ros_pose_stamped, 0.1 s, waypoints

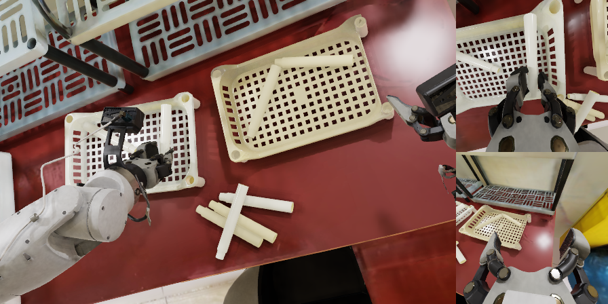R 357 -355 201, 93 24 -28, 26 -97 2, 120. L 397 122 61, 45 -14 -88, -31 -95 0, 19. Camera 169 -267 857, 23 30 -93, -22 -91 -35
right_pose: {position: {x: 0.3572, y: -0.3551, z: 0.2015}, orientation: {x: -0.791, y: -0.110, z: -0.598, w: 0.070}}
right_gripper: {position: 0.1202}
left_pose: {position: {x: 0.3971, y: 0.1220, z: 0.0615}, orientation: {x: 0.957, y: -0.152, z: 0.243, w: 0.036}}
left_gripper: {position: 0.0187}

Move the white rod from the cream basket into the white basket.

left_pose: {position: {x: 0.3959, y: 0.1220, z: 0.0523}, orientation: {x: 0.958, y: -0.148, z: 0.241, w: 0.036}}
left_gripper: {position: 0.0000}
